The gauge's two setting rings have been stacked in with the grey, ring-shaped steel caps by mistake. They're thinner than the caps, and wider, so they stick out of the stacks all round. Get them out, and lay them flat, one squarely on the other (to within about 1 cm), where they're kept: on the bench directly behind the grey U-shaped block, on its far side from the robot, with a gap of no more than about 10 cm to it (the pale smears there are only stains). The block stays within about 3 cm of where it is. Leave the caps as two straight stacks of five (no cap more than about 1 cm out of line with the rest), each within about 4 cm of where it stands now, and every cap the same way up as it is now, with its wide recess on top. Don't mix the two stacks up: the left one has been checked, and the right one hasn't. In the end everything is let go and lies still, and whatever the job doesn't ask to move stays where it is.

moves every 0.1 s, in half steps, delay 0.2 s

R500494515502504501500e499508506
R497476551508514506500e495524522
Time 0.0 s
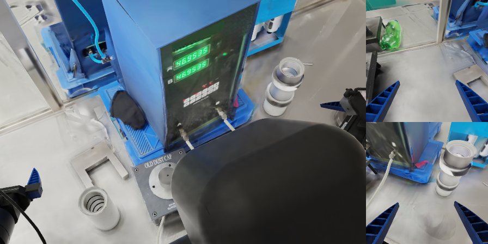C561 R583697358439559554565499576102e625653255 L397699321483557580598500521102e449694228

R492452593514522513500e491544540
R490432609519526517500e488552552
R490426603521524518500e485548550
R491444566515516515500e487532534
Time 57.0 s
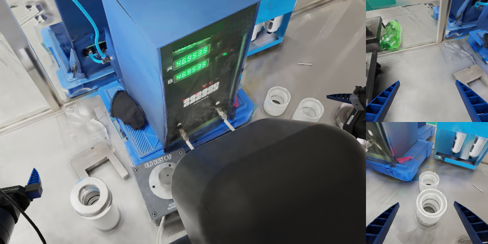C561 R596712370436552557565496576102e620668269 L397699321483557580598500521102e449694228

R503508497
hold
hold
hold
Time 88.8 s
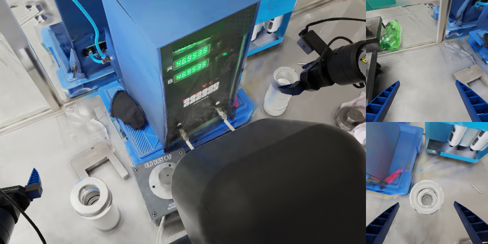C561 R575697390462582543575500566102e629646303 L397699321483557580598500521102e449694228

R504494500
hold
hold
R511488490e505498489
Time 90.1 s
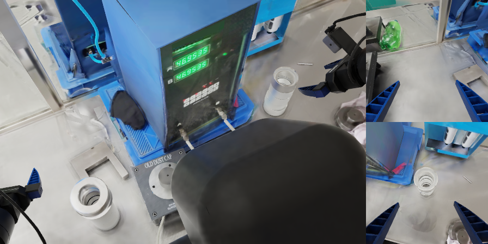C561 R584684381463582543575500566102e633643293 L397699321483557580598500521102e448693228

L500482500500506504500e483494488
L504464500502512510500e466486479
L509450500503516512500e453478467
L520442498503522512500e441468459
L532440497501526513500e430458454
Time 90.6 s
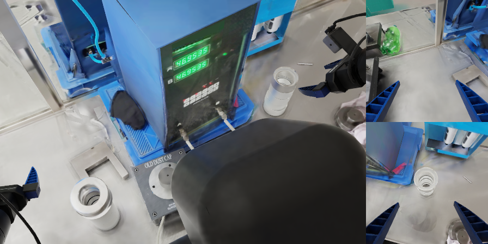C561 R584684380463582543575500566102e633643293 L397693321485555582599504515102e443691225

L547444492496530514500e425446452
L562452488490534513500e422432453
L574464480486536511500e424422454
L584476471483538510500e430414456
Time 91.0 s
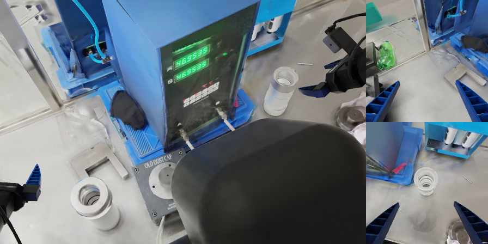C561 R584684380463582543575500566102e633643293 L406681321498555584599512495102e430682216

L589492460478538506500e435408463
L588502453473534501500e445404472
L584512447471530501500e452406479
L575516443471528501500e463410486
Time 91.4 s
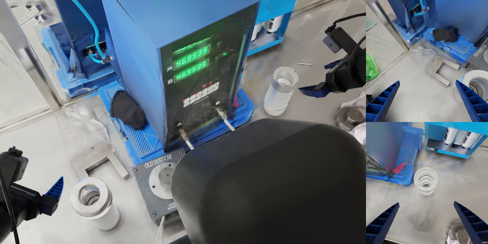C561 R584684380463582543575500566102e633643293 L424676314517566574593514467102e416664208

L564520443472522499500e471420492
L550516450475516498500e480434496
L537514460480512500500e486450498
L521508476489506500500e494470499
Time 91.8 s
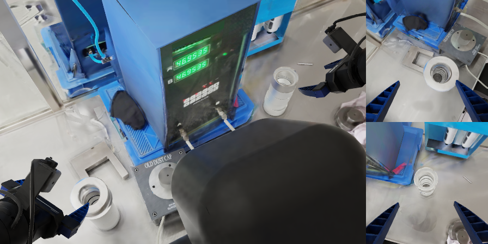C561 R584684380463582543575500566102e633643293 L439679303529578555586504448102e408647205

L509504489e498490499
L502502496
hold
hold
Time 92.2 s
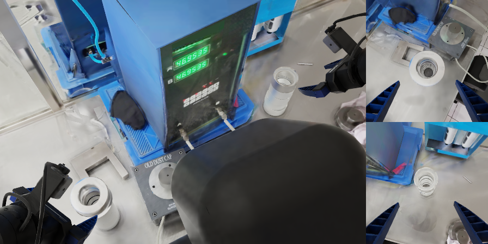C561 R584684380463582543575500566102e633643293 L443681299532582548584500445102e407641204

hold
L504516506
L508530512
L514548519e492488514
L517556525e490492522
L515550520
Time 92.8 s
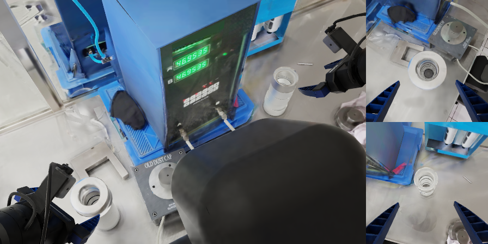C561 R584684380463582543575500566102e633643293 L443684300532582548584500445102e407642205

L514540519
L514532519
L510522513
L506514511
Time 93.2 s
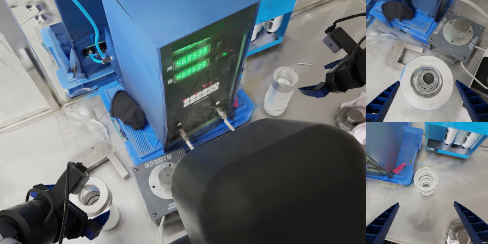C561 R584684380463582543575500566102e633643293 L446695305532582548583500445102e405643209

L504512511
L504508506500500500460
L501502503500500500460
L497500501500500500460
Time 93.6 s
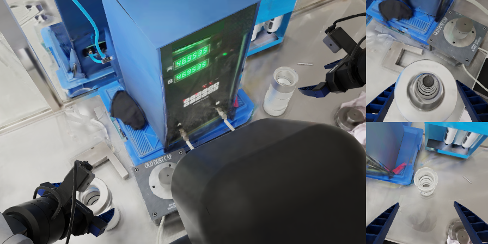C561 R584684380463582543575500566102e633643293 L448698307532582548583500445095e405646212

L499500502500500500460
L500500500500500500460
L500500500500500500460
L500490500
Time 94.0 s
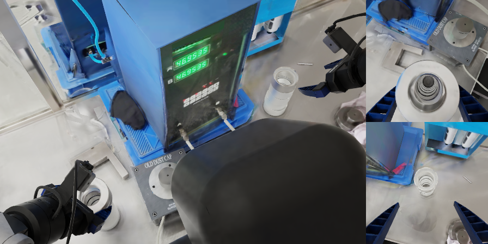C561 R584684380463582543575500566102e633643293 L448698307532582548583500445083e405646212

L500480500
L499472502
L500464509
L500472511
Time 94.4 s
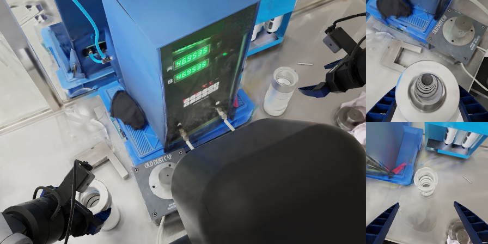C561 R584684380463582543575500566102e633643293 L448697305532583546583498445083e405645212

L500484511
L500490509
L500490509
L501490507
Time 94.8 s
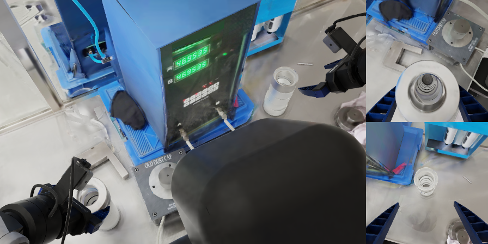C561 R584684380463582543575500566102e633643293 L448694306532583546583499445083e404643212

L501490507
L501490507
L502494505
L501496503
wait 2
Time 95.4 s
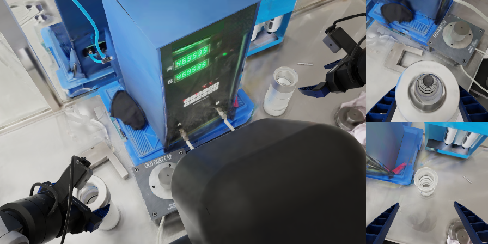C561 R584684380463582543575500566102e633643293 L448693307532582547583500445083e404643213

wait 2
L495500511500496500490
L490498522500494500490
L479498543500488500490
L472498560499482502490
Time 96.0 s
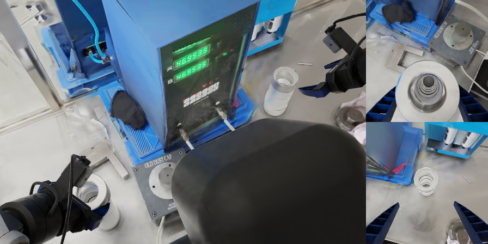C561 R584684380463582543575500566102e633643293 L447693308531582548584500446083e404644214

L478498545499486502490
L481502544500488500490
L474512554500484500490
L472508560502484501490
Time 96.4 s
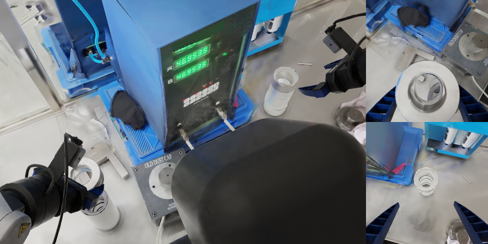C561 R584684380463582543575500566102e633643293 L443693318526582551589500455083e403646222

L476516555500486500490
L473524558500484500490e503510547
L475524552499486502490e503506543
L480528550499488502490
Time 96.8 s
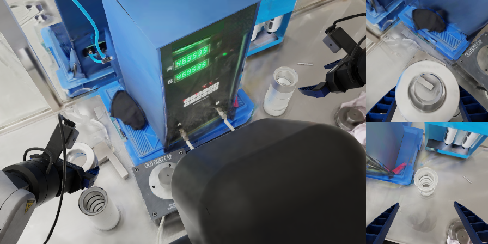C561 R584684380463582543575500566102e633643293 L437696329520582554594500466083e404651231

L479538552500488500490
L480538546500490500490
L480538546500490500490
L480540550500490500490
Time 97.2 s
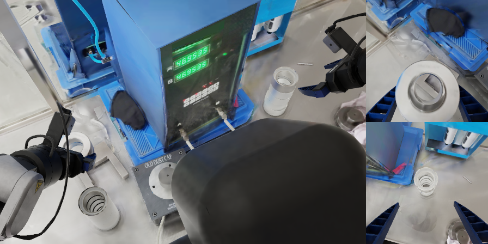C561 R584684380463582543575500566102e633643293 L432703339514582555597500475083e406655239

L480536546500492500490
L482536547502492501490
L480540550502490501490
L483538545500492500490
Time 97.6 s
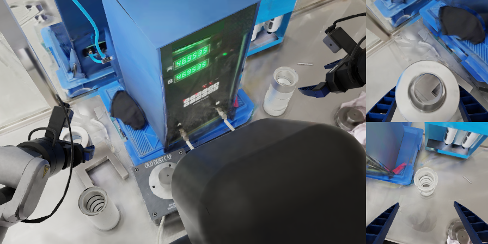C561 R584684380463582543575500566102e633643293 L428712348511582556598499482083e409659246

L483536545500494500490
L478538550501494503490
L483536545501494503490
L485538539502494501490
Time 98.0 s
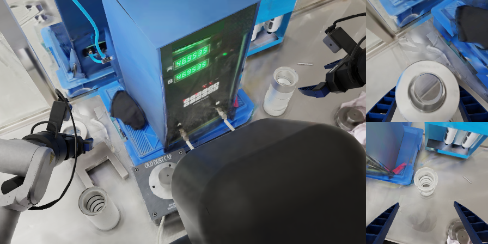C561 R584684380463582543575500566102e633643293 L423721357507582556599499488083e414663253

L486536537502494501490
L489532530
L493522525
L496516520500498500490
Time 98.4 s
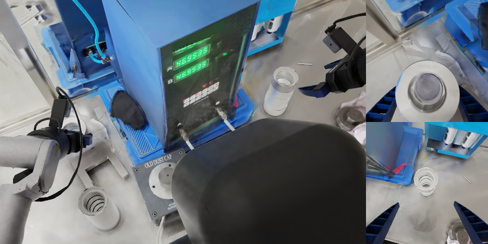C561 R584684380463582543575500566102e633643293 L420730364504582557600500493083e419666259

L499514513
L500512509
L500510509
L500506509
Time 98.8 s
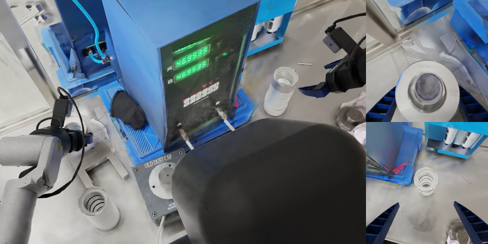C561 R584684380463582543575500566102e633643293 L419735367504583556600500494083e422667263

L501502507
L501502507
L502504505
L504506506
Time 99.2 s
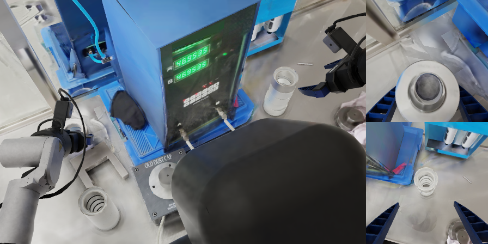C561 R584684380463582543575500566102e633643293 L418738367504583556600500494083e423667264

L504502506
L504500502500500500519
L503500499500500500519
L503502499500500500516
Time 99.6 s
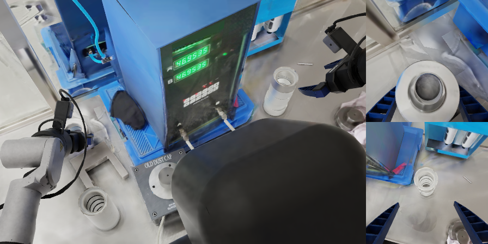C561 R584684380463582543575500566102e633643293 L418738368503582557600500494084e423667265

L498512488
L499514487
L500512489
L501508494
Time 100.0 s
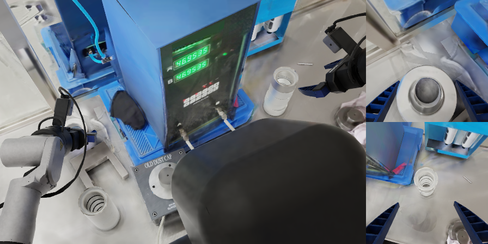C561 R584684380463582543575500566102e633643293 L419737369504581559600500494101e423667265

L500504496
hold
hold
hold
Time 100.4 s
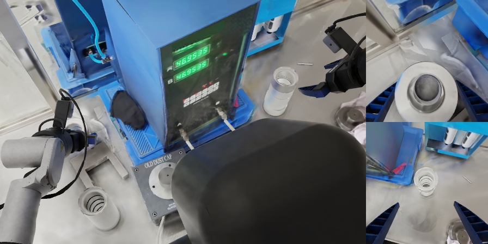C561 R584684380463582543575500566102e633643293 L419738368504582558600500494101e423667264

hold
L501492494
L498482488
L499462473
L497444462
L495430452
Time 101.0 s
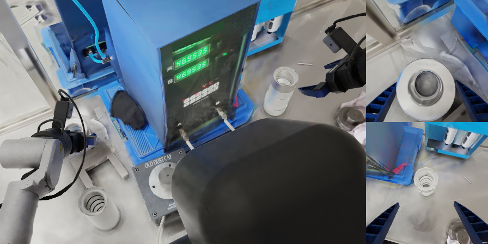C561 R584684380463582543575500566102e633643293 L419735366504582557600500494101e421667261

L494424445
L495430447
L497436453
L499456467
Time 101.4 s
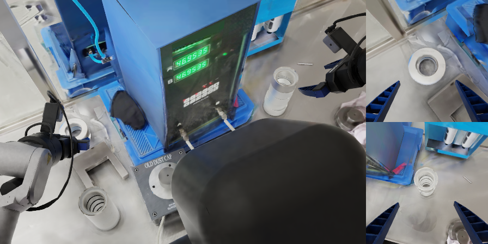C561 R584684380463582543575500566102e633643293 L418721356503582557600500494101e413663251

L497472481
L500488491
L499494497
hold
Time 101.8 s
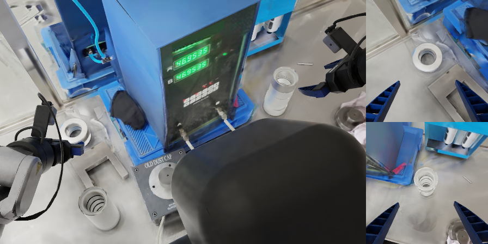C561 R584684380463582543575500566102e633643293 L417714350503582557600500494101e409660245

hold
hold
hold
hold
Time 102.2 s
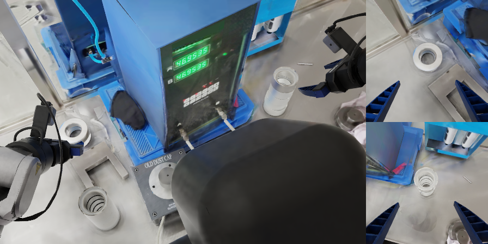C561 R584684380463582543575500566102e633643293 L417713349503582557600500494101e409659245

hold
hold
hold
hold
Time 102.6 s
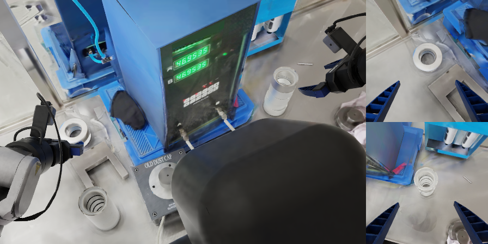C561 R584684380463582543575500566102e633643293 L417713349503582557600500494101e409659245

hold
hold
hold
hold
